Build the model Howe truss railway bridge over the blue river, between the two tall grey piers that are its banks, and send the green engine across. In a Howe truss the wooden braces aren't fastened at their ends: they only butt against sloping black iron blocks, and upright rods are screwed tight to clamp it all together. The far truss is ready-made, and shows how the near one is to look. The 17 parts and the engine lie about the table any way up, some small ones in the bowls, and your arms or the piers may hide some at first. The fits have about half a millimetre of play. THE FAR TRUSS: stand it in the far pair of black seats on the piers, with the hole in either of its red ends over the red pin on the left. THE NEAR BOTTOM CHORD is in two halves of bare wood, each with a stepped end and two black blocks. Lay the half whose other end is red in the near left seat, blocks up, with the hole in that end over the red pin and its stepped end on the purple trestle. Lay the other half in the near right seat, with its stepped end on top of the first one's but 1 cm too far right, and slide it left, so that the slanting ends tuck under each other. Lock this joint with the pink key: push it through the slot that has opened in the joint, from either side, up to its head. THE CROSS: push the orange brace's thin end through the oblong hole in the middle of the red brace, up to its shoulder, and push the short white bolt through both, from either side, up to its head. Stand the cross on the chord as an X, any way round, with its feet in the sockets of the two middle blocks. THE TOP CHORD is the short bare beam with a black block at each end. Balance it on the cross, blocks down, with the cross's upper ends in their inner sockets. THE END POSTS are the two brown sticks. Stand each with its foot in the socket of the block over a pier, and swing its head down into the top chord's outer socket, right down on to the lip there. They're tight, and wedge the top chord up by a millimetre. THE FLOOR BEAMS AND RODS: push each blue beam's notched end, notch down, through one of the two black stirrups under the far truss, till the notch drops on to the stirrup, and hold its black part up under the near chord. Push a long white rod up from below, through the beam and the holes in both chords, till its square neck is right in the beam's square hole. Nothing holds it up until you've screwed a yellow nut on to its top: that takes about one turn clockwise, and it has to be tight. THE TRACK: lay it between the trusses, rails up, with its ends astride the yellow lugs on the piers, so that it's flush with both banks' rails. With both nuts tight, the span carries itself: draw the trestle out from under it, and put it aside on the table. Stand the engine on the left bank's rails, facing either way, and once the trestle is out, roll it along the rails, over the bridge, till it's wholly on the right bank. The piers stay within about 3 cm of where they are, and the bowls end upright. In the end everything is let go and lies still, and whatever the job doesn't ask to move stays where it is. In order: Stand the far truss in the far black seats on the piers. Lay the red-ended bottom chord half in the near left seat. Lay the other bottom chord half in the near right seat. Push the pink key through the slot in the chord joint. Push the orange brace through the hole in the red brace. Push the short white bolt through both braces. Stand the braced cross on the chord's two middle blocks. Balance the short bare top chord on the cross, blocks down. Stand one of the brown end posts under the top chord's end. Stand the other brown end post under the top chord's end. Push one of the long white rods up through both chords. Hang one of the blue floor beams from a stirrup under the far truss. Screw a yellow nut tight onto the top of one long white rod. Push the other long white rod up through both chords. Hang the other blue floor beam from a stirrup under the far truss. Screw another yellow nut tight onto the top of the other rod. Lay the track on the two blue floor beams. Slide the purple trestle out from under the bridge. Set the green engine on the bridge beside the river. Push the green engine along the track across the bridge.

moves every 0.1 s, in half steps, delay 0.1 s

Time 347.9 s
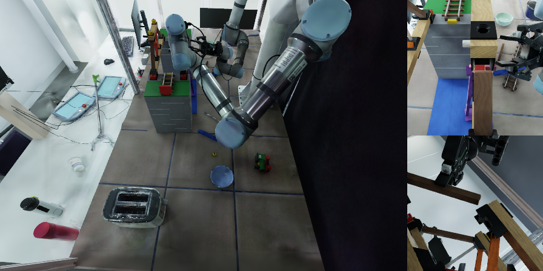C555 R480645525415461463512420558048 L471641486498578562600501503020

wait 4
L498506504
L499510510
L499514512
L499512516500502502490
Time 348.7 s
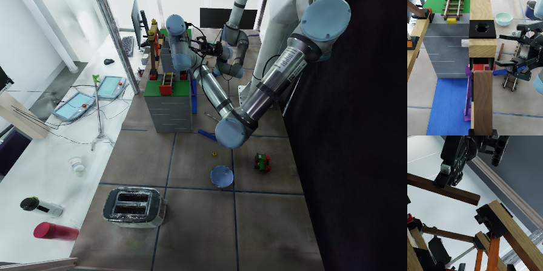C555 R480645525415461463512420558048 L471642487498578562600500503020

L499510520
L499506520
L499504520
L499502520
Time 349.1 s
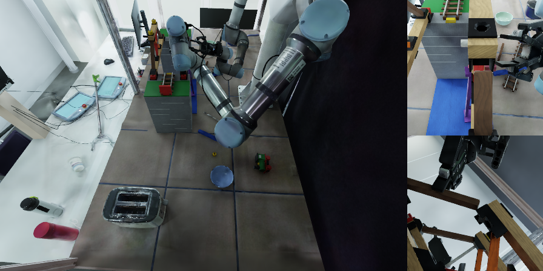C555 R480645525415461463512420558048 L471643489498578562600501502020

L499500520
L499500518
L499500516
L499500514
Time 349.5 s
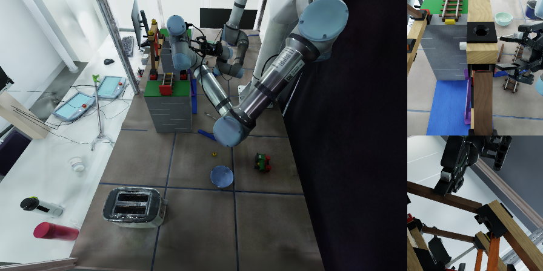C555 R480645525415461463512420558048 L471643491498578562600501502020

L499500514
L499500512
L499500510502500500490
L498500508504500500490
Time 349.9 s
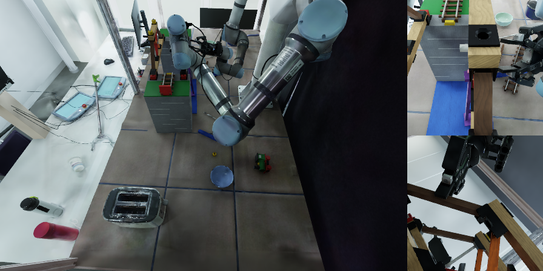C555 R480645525415461463512420558048 L471643492498578562600501502020

L498500508
L498500508506500500490
L498500506
L498502506
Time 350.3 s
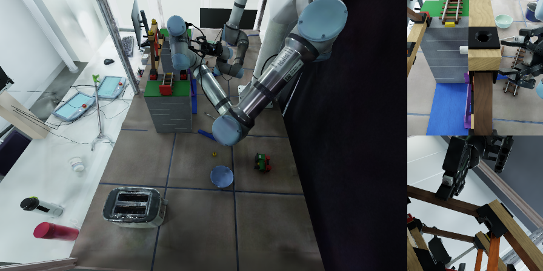C555 R480645525415461463512420558048 L471643493498577564600501502020

L498502504504500500490
L500502504
L500502502504500500490
L500502502
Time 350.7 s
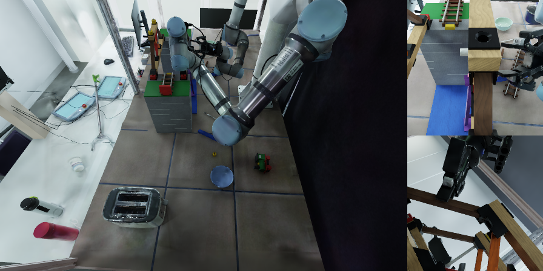C555 R480645525415461463512420558048 L471644494498576565600501502020

L498504502506500500490
L498504502
L498504502
L500504502504500502490
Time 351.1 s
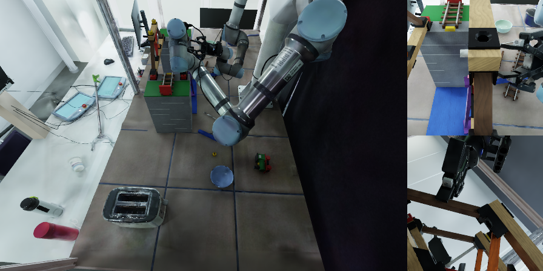C555 R480645525415461463512420558048 L471644494498575566600501502020

hold
L500502502504500502490
L500502502
L500502502504500500490
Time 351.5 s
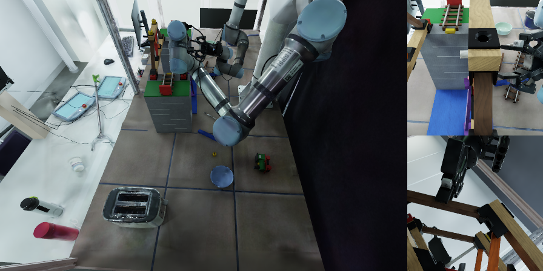C555 R480645525415461463512420558048 L471644494498573568600501502020

L498502502
L498502502504500500490
L500502502
L500504502504500500490
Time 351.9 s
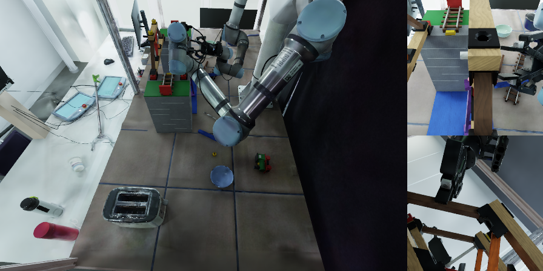C555 R480645525415461463512420558048 L471645495498572569600501502020

hold
hold
hold
hold
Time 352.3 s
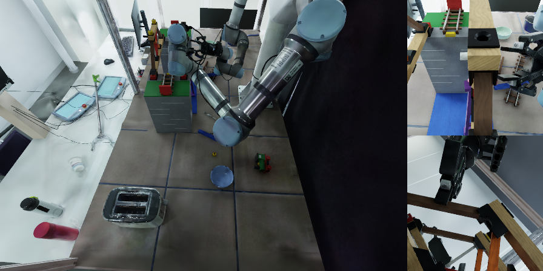C555 R480645525415461463512420558048 L471645495498571570600501502020

hold
hold
hold
L500500500500500500514
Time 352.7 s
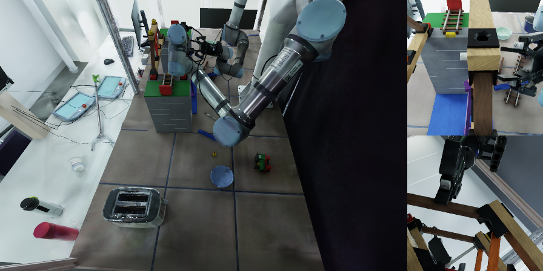C555 R480645525415461463512420558048 L471645495498571570600501502020

L500500500500500500514
L500500500500500500514
L500500500498500500515
L500500500498500500508
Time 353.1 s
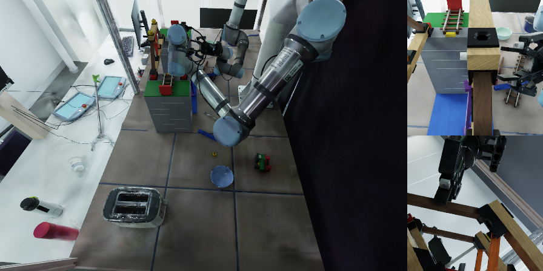C555 R480645525415461463512420558048 L471645495498571570600501502030

hold
hold
L502496500
L502496500
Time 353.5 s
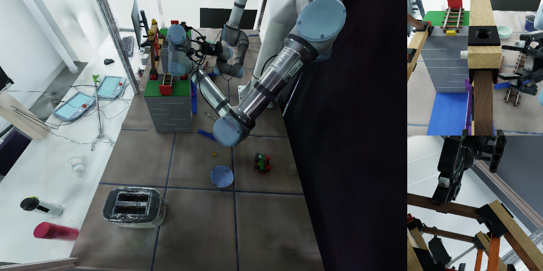C555 R480645525415461463512420558048 L471645495498572570600501502034

hold
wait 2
L500490492
L499482484
L499482482
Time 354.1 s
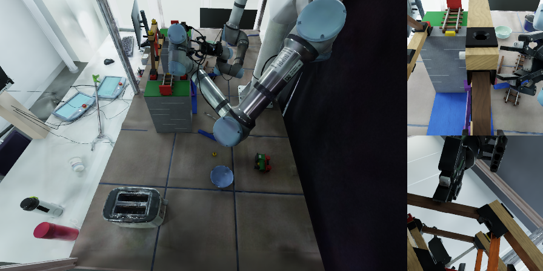C555 R480645525415461463512420558048 L471644495498572570600501502034

L499478476
L498476472
L498472468
L498478472
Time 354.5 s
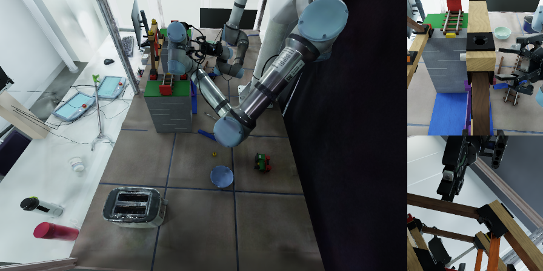C555 R480645525415461463512420558048 L471641492498571570600501502034

L500476472
L500474470
L500472468
L498476472
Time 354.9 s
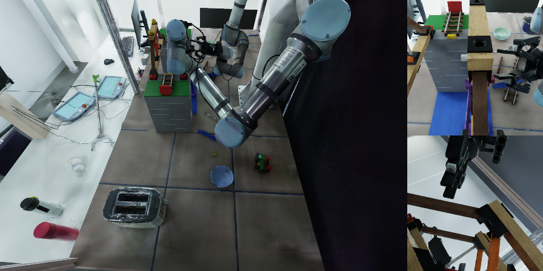C555 R480645525415461463512420558048 L471638489498571570600501502034

L499484478
L499492486
L500496492
L498500494
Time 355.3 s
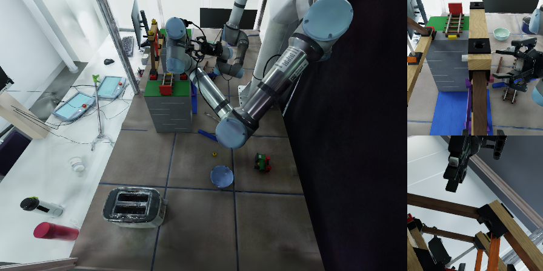C555 R480645525415461463512420558048 L472636487498571570600501502034

L498502496
L498502496
hold
hold
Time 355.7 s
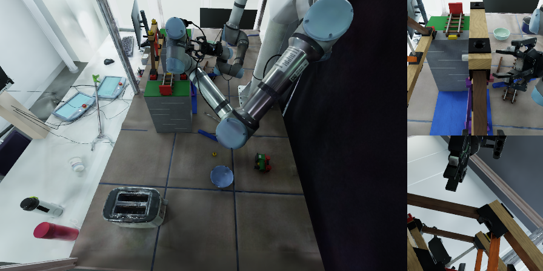C555 R480645525415461463512420558048 L471636486498571570600501502034

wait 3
R502504504502498500500
R509516512510494497500
R517534525522490495500
R526554543536484490500
R537576562547478483500
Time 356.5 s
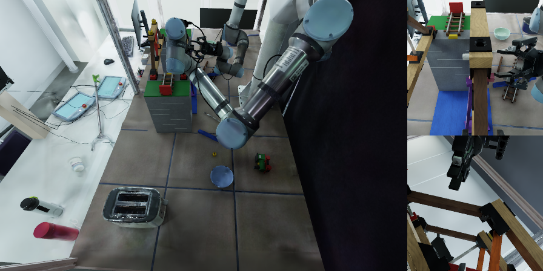C555 R481648527416465459509416554048 L471636486498572570600501502034

R549596581557474475500
R560610599562472469500
R568616612564474462500
R573614622564476458500
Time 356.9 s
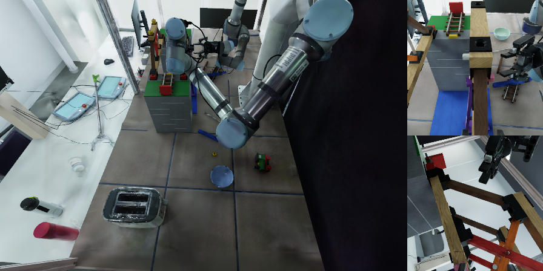C555 R487660536419485444495406533048 L471636486498572570600501502034

R575604622558480459500
R568586612550486461500
R553562589536490470500
R535540560525494479500
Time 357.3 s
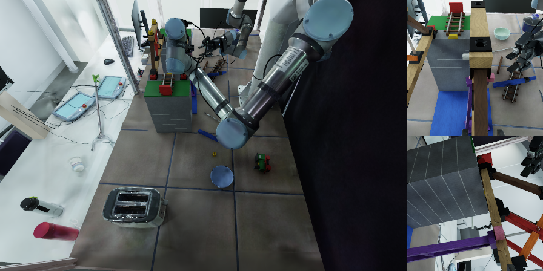C555 R495671549423509437479403511048 L471636486498572570600501502034

R522522537513496487500
R511510519508498494500
R505504510
R502500504
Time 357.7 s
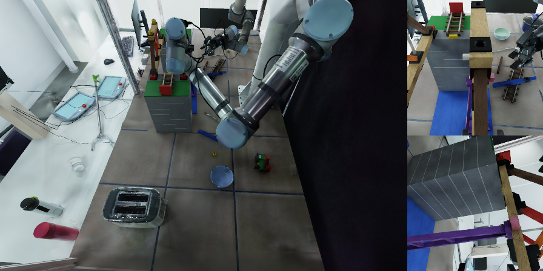C555 R498675555425520437473404503048 L471636486498572570600501502034

hold
hold
hold
R498504500500500498500
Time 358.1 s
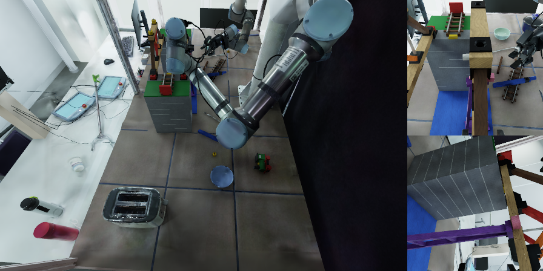C555 R498675555425520437472404502048 L471636486498572570600501502034

R494520502506500494500
R486544509513498487500
R479574519523498477500
R470604538530500466500
R465634562538504454500
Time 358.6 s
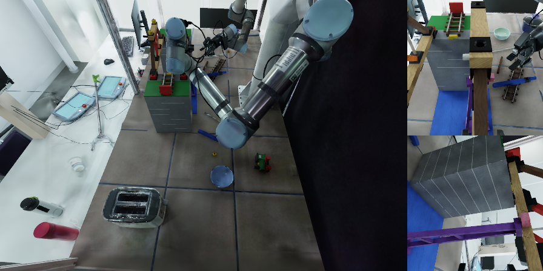C555 R497679556427527438467406497048 L471636486498572570600501502034

R463658592543510442500
R467674626548518429500
R475682662550526419500
R489680697547538411500
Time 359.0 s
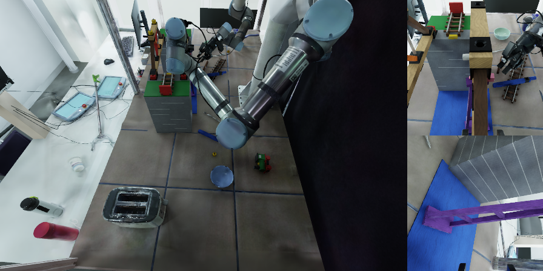C555 R492700567436557449443420481048 L471636486498572570600501502034

R497636662536534430500
R512624680534542428500
R529610693532552424500
R546602712530562418500
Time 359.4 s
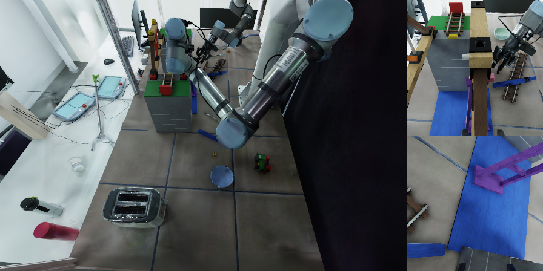C555 R492718589452582470418446481048 L471636486498572570600501502034

R560588721529572416500
R574568714526576418500
R579546692522576427500
R577528662517570437500
